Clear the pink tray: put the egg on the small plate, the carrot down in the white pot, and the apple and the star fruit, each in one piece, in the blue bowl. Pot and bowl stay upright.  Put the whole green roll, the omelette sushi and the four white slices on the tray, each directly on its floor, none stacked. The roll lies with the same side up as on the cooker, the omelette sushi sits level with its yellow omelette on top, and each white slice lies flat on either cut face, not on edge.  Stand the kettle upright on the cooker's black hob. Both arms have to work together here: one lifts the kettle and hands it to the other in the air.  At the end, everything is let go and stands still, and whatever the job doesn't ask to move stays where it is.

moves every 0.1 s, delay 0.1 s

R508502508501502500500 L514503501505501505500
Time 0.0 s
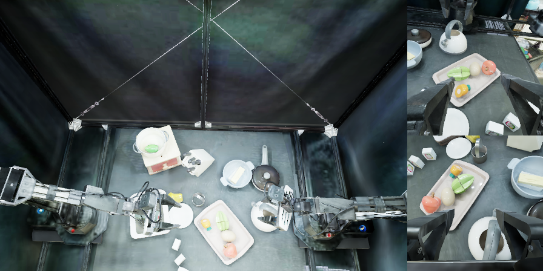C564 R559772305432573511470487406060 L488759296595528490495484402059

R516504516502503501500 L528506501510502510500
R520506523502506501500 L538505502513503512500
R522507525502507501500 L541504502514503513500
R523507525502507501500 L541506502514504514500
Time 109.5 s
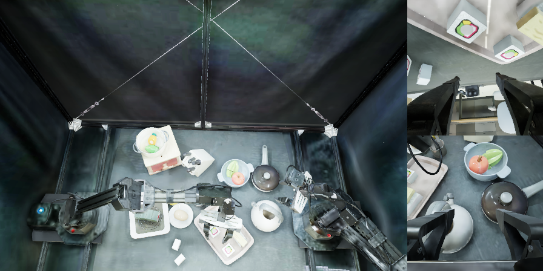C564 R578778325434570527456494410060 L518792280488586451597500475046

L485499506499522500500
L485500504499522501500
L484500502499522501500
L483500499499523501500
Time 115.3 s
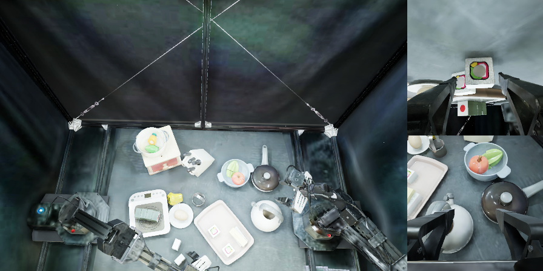C564 R578778325434570527456494410060 L486804266460581543427500431054

L497510500
L497510500
L498507500
L499504499
L499502499
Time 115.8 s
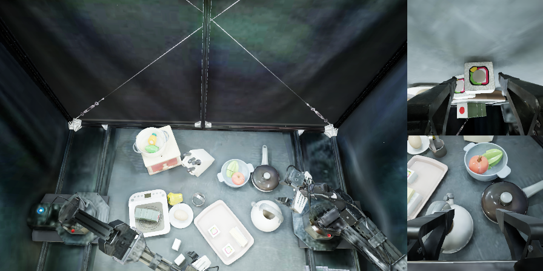C564 R578778325434570527456494410060 L485806266459580543428500431054

hold
hold
hold
L500499499500500500460
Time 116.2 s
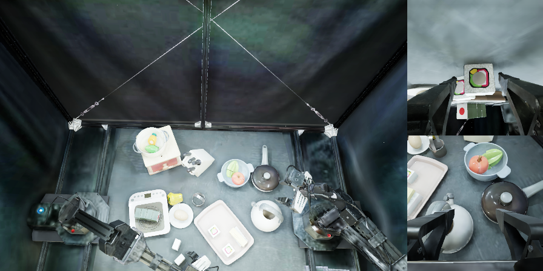C564 R578778325434570527456494410060 L485806266458580543428500431054

L500499499500500500460
L500499499500500500460
L500500499500501500465
L501500499500501500465
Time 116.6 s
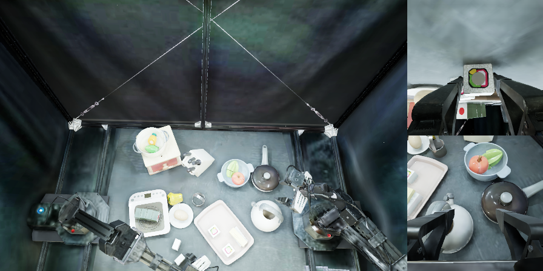C564 R578778325434570527456494410060 L485806266458580544428500431036

L501500500500500500465
L501486500
L502472500499500499490
L510468506492501493490
L518467510486502487490
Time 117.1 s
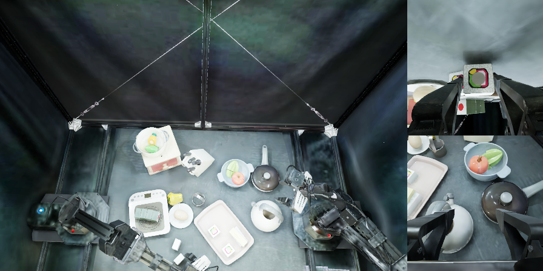C564 R578778325434570527456494410060 L485803266458579543428499431036

L524474518483501484490
L527480524482500484490
L528484525482499484490
L528486524482500484490
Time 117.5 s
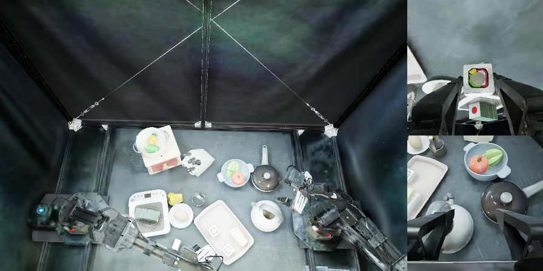C564 R578778325434570527456494410060 L492796271473592527426498433036

L528488523482500484490
L528489523482500484490
L527490522482500484490
L527491523482500484490
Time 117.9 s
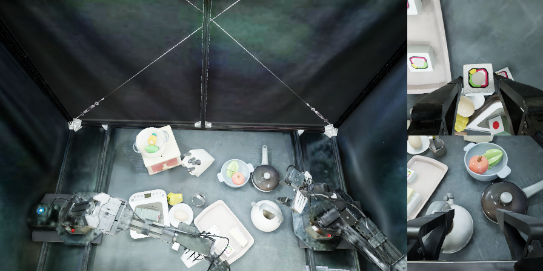C564 R578778325434570527456494410060 L502794278490599507425497434036

L528491522482500484490
L528492522483500484490
L528492523483500484490
L528493522482500483490
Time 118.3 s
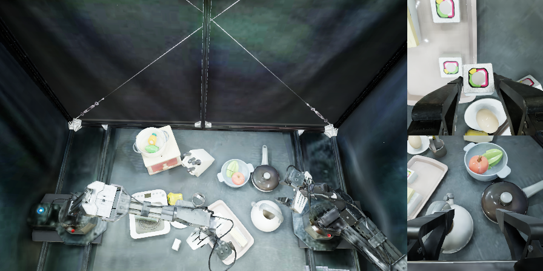C564 R578778325434570527456494410060 L512794286507599486423497436036

L529493523482499483490
L529493523482499484490
L528496522482499484490
L528502522482499485490
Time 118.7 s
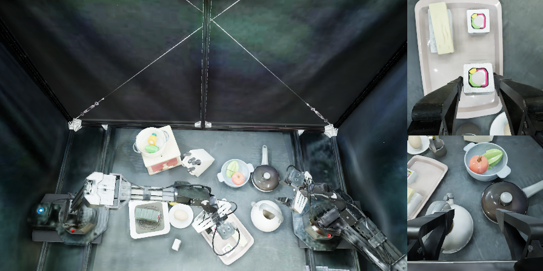C564 R578778325434570527456494410060 L521792293525591466421499439036

L525511520482498486490
L522515517482498487490
L515511512487498491490
L507507506493498496490
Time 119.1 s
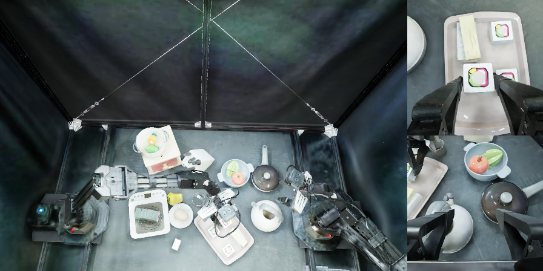C564 R578778325434570527456494410060 L530795299539577449420500440036

L502503501497499499490
hold
hold
hold
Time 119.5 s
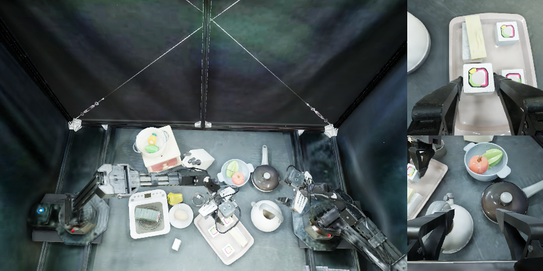C564 R578778325434570527456494410060 L531796300540574447420500440036

hold
L500508501
L501515501
L501517502
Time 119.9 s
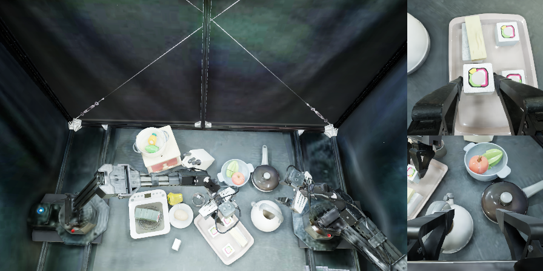C564 R578778325434570527456494410060 L531798299541574446420500440036

L500515501
L500512501
L500510502
L500509501
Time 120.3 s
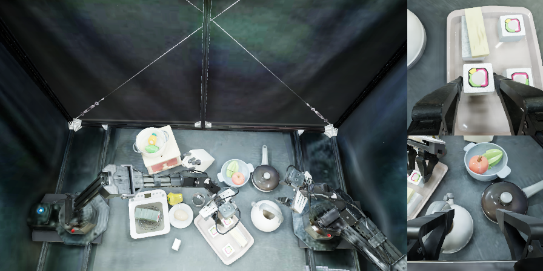C564 R578778325434570527456494410060 L531802299541574446420500440036

L500510501
L500509501
L500507501
L500504501
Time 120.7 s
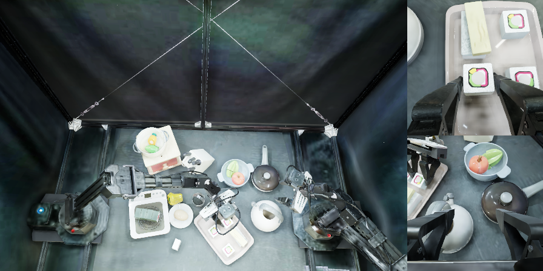C564 R578778325434570527456494410060 L532805299541574446420500440036

L500502501
hold
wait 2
L499500501500499500514
L500500501500499500511
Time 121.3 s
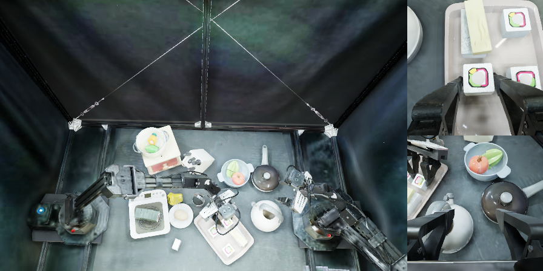C564 R578778325434570527456494410060 L532805299541574446420499439037

L500500501500500500510
hold
hold
hold
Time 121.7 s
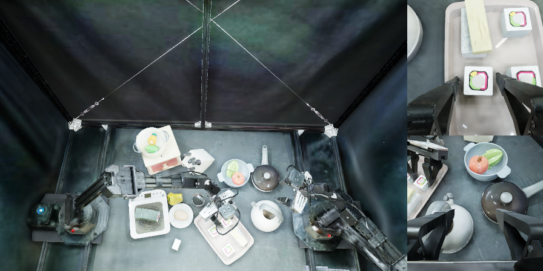C564 R578778325434570527456494410060 L532806299541574446421499439047

L500484501
L500468501
L492457501502496502500
L484452503504493504500
L473463501506491506500
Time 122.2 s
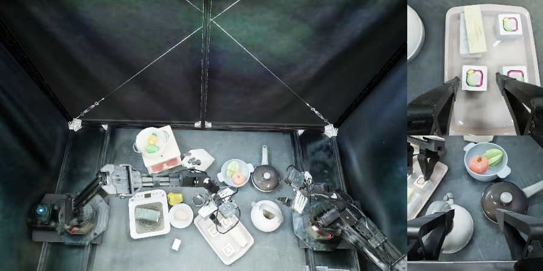C564 R578778325434570527456494410060 L529799300539576448423496437047

L466474499506492507500
L463482498507492507500
L462486496506492508500
L462488497506492508500
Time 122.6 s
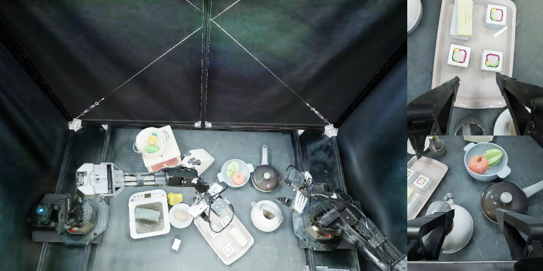C564 R578778325434570527456494410060 L517791302537583458432493427047

L462488498506492508500
L461491498507492508500
L461491498507492508500
L461494498507492508500
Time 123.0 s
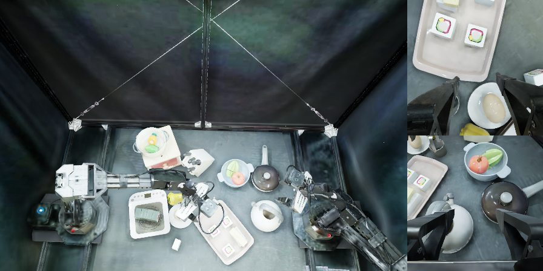C564 R578778325434570527456494410060 L502788303531590469444491418047

L461494498506492508500
L460496499506492508500
L460497500506492509500
L460497499506492509500
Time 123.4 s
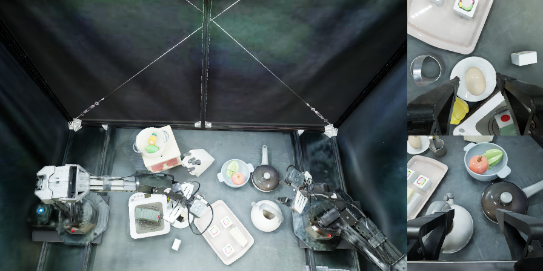C564 R578778325434570527456494410060 L490786304525594478454491412047

L460498499506492509500
L460499499507492509500
L460500500507492509500
L459502500507492510500
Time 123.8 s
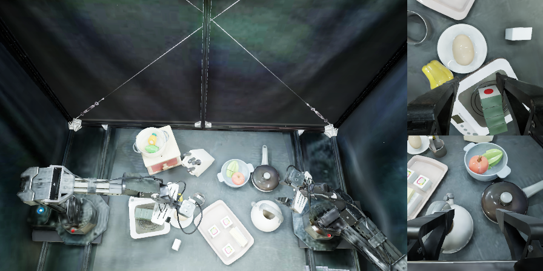C564 R578778325434570527456494410060 L476785305517598486466493406047

L461503500506493509500
L471503500504495507500
L476504500504496506500
L478506500504496506500
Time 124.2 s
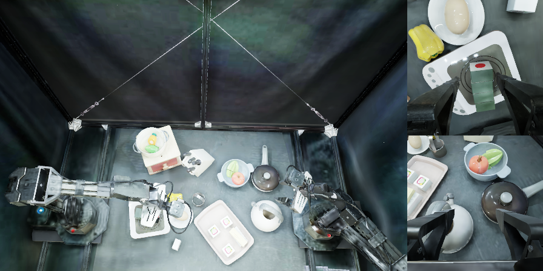C564 R578778325434570527456494410060 L464785305509599493476496403047

L479506499504497506500
L483505499503497505500
L486505499502498504500
L488505500502499503500
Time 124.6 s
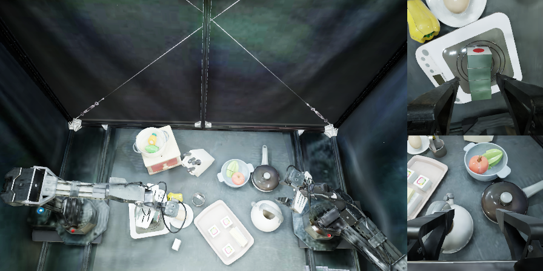C564 R578778325434570527456494410060 L458786306504600496482497402047

L490504499502499503500
L491504499502499503500
L490504499502499503500
L491505499502499503500
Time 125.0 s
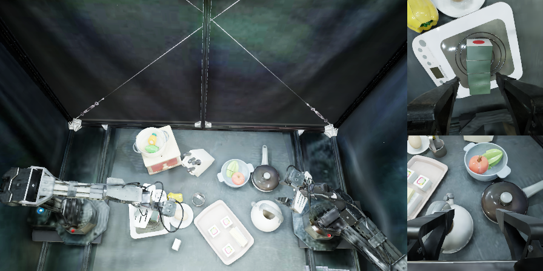C564 R578778325434570527456494410060 L454786306502600498485498401047

L494504499502500502500
L497503498
L498503499
L499503499
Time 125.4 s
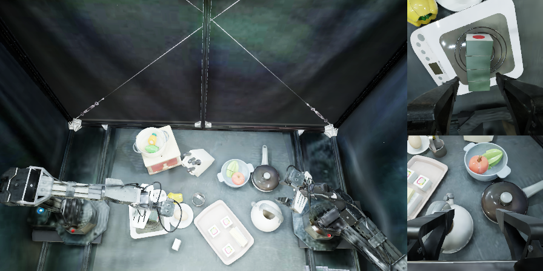C564 R578778325434570527456494410060 L453786306501600499486499401047

L499503499
L499503498
L499503499
L500503500
L500503500
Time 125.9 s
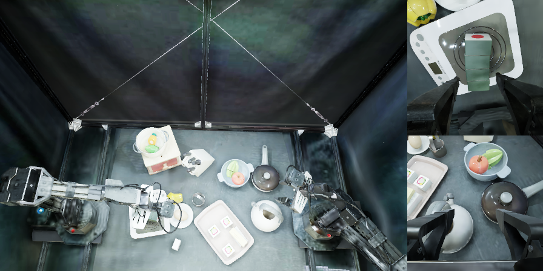C564 R578778325434570527456494410060 L453786306501600500485500401047

L500502500
hold
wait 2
L500509500500499500509
L500516500500499500509
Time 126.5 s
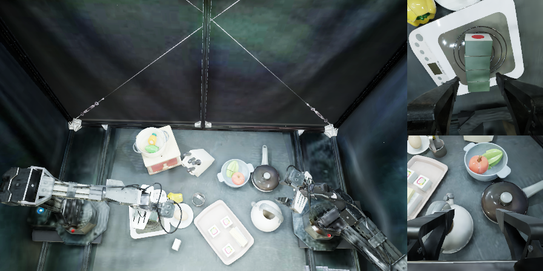C564 R578778325434570527456494410060 L453787306500600500485500401049

L501518499500500500505
L501516499
L500513499
L500511499
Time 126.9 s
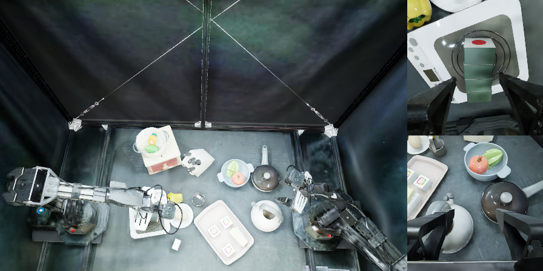C564 R578778325434570527456494410060 L453793305500600500485500401055

L501509500
L501508500
L501508499
L500508499
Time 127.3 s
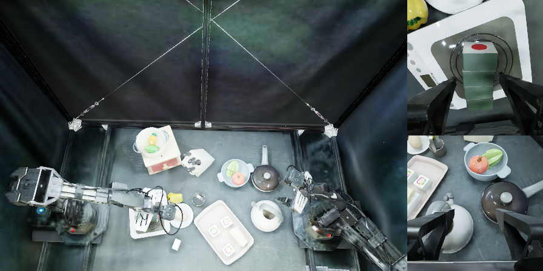C564 R578778325434570527456494410060 L453796305500600500485500401055

L500505500
L500502500
hold
hold
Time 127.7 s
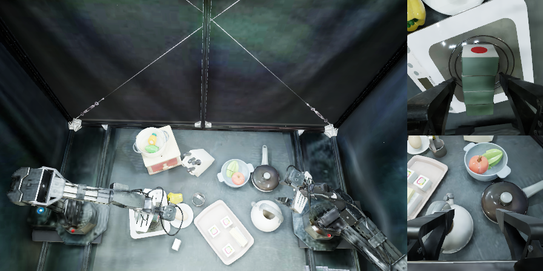C564 R578778325434570527456494410060 L453798305500600500485500401055

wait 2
L500500500500499500460
L500500500500499500460
L500500500500500500460
L500500500500500500464
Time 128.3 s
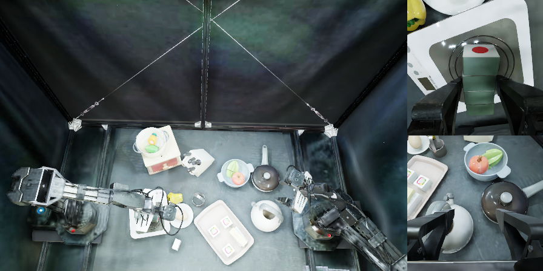C564 R578778325434570527456494410060 L453798305500600500486500401037

L500500500500500500464
L500500500500500500464
L500486500
L501472500500499500490
L516467500500494499490
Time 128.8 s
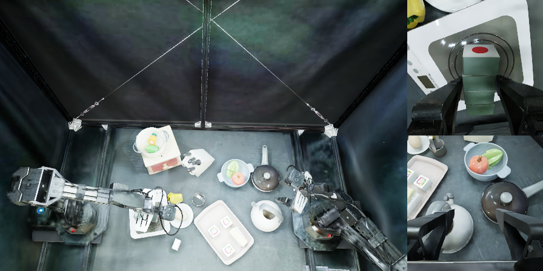C564 R578778325434570527456494410060 L452796305498600500486500401037

L532468500500489498490
L539477501500487498490
L541483502500487498490
L541487502500488498490
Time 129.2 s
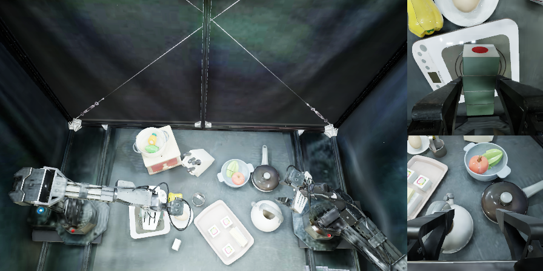C564 R578778325434570527456494410060 L461788305498600500498500400037

L541488502500488499490
L542489502500487498490
L543490503500487498490
L543491504500487498490
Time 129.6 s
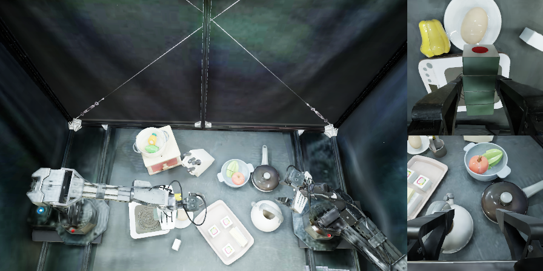C564 R578778325434570527456494410060 L474786304498600500513500401037

L542491504500487498490
L542492505500487498490
L542492505500487498490
L542493506500486498490
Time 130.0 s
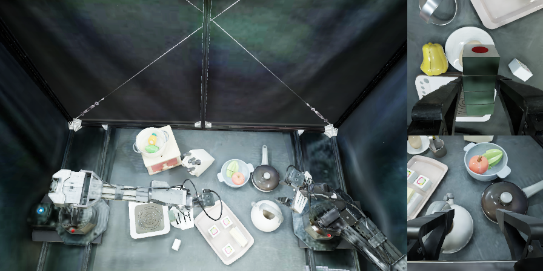C564 R578778325434570527456494410060 L488786304497600500528501404037

L542493506500486497490
L542495506500486497490
L542496506500487497490
L529493506500491497490
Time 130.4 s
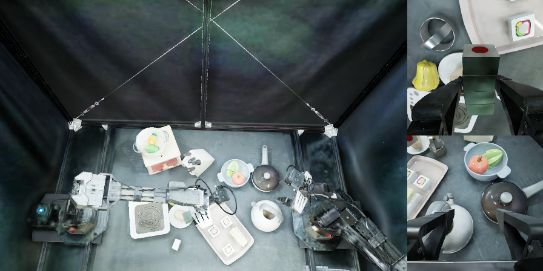C564 R578778325434570527456494410060 L501787304497600500543501410037

L525494506500492497490
L525495506500492497490
L525496506500491497490
L518493506500494497490
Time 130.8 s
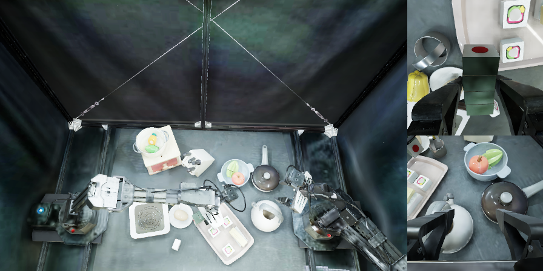C564 R578778325434570527456494410060 L510790304497600499553501415037

L514493506500495497490
L513495506500495497490
L512496506500495497490
L511495506500495496490
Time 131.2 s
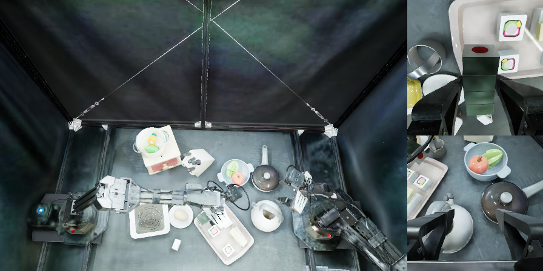C564 R578778325434570527456494410060 L513792304497600499556501417036

L511493507500495496490
L511493507500495496490
L511493506500496496490
L509491506500496496490
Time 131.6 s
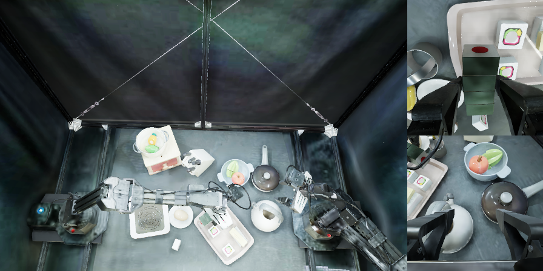C564 R578778325434570527456494410060 L515795304497600499560501420036

L508489506500497497490
L507488506500498497490
L506487507501499497490
L505486507501499496490
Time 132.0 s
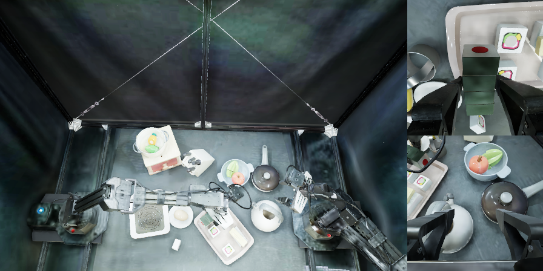C564 R578778325434570527456494410060 L516796304497600499561501421036

L505486506500499496490
L504487505500499497490
L503488504500499497490
L503489502
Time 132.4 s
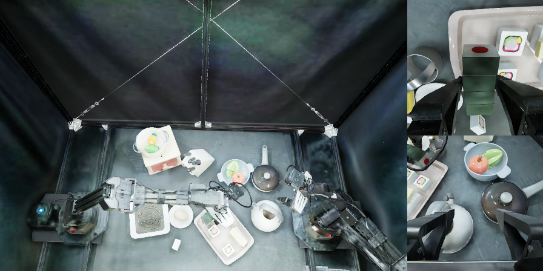C564 R578778325434570527456494410060 L516795305498600499562501421036

L502492500
L500497500
hold
hold
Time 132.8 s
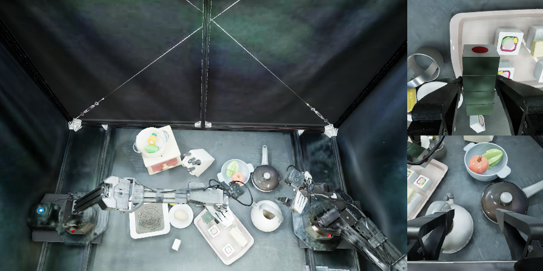C564 R578778325434570527456494410060 L517793306500600499562500421036

hold
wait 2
L500511499
L501518498
L499523498
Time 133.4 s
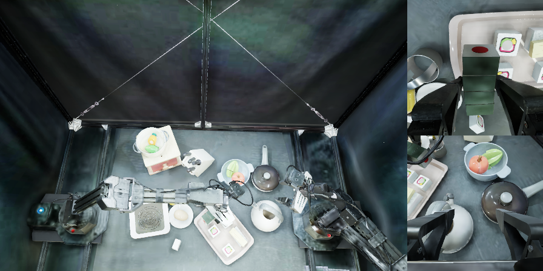C564 R578778325434570527456494410060 L518793306501600499562499421036

L498525497
L497525497
L496525497500500503490
L496524496500500504490
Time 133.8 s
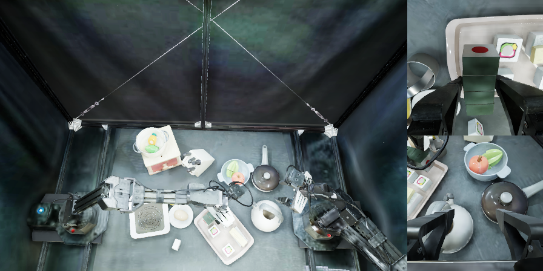C564 R578778325434570527456494410060 L519797306503600499562497422036

L496523496500501504490
L496523497500501504490
L496522496500501503490
L496520496500501503490
